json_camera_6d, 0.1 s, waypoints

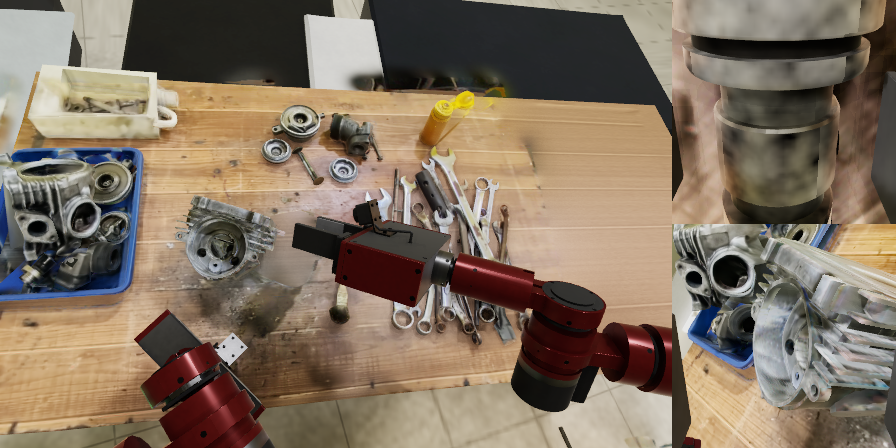R -24 11 504, -90 -24 37, 41 -15 90, 44. L -170 204 573, -20 33 92, 73 68 -9, 45. Camera 646, 17 -44 -88
{"right": {"position": [-0.024, 0.011, 0.504], "rotation": [0.155, -0.960, -0.233, 0.413, -0.151, 0.898], "gripper": 0.044}, "left": {"position": [-0.170, 0.204, 0.573], "rotation": [0.658, -0.654, 0.374, 0.727, 0.681, -0.088], "gripper": 0.045}}

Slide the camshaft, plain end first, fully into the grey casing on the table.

{"right": {"position": [-0.025, 0.011, 0.503], "rotation": [0.155, -0.960, -0.234, 0.412, -0.153, 0.898], "gripper": 0.044}, "left": {"position": [-0.171, 0.205, 0.574], "rotation": [0.658, -0.653, 0.375, 0.727, 0.681, -0.089], "gripper": 0.044}}
